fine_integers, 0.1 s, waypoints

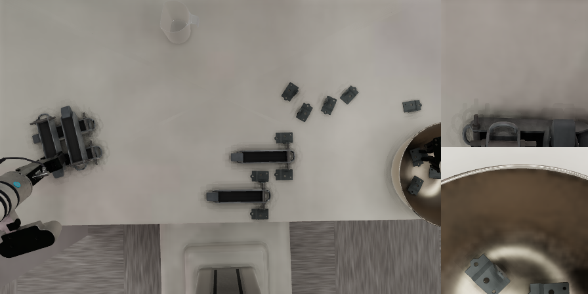R 290 -455 26, 8 4 -100, 95 29 8, 14. L 293 390 44, 34 5 -94, -26 97 -4, 30. Camera 295 20 720, 3 0 -100, -2 -100 0
29011,-45494,2601,18514,24886,1172,1367,29326,38995,4411,-3698,27700,113,3018

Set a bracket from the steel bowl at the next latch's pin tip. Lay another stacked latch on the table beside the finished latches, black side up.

28947,-45435,2579,18516,24900,1290,770,29326,38995,4411,-3705,27635,251,0
